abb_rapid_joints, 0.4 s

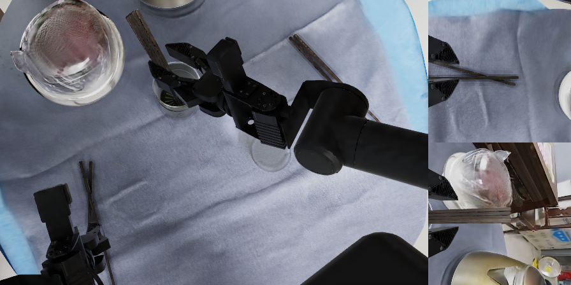R joints -15 -25 46 -78 -43 1 -14, 545 -80 147, 83 34 -44, 30 -94 -16, 40. L joints -15 46 -47 -104 78 47 41, 363 193 91, 36 -10 -93, -26 -97 0, 23. Camera 169 51 1253, 18 -11 -98, -52 -85 0
T_ROB_R: MoveAbsJ [-14.6,-25.2,46.2,-77.8,-43.3,0.8,-13.7], vmax, fine, tool0;
T_ROB_R: g_MoveTo 39.6;
T_ROB_L: MoveAbsJ [-15.5,46.4,-47.0,-104.0,77.9,47.4,40.8], vmax, fine, tool0;
T_ROB_L: g_MoveTo 22.7;

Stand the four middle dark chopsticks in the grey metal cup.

T_ROB_R: MoveAbsJ [-11.5,-29.3,46.0,-84.8,-44.4,1.6,-16.0], vmax, fine, tool0;
T_ROB_R: g_MoveTo 40.4;
T_ROB_L: g_MoveTo 23.7;
